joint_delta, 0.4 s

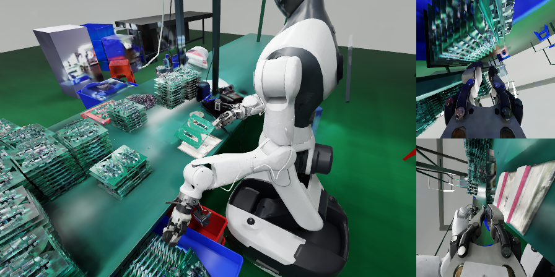R joints -81 -58 37 -108 1 3 7, 309 88 103, 49 85 -20, 16 -31 -94, 4. L joints 96 -94 -137 -100 -75 -19 55, 151 659 5, -1 73 -69, -85 35 39, 11. Camera -118 861 703, 40 -67 -62, -86 -51 0

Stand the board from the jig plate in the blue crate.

R559522499505414429512496 L572519501424409635426499
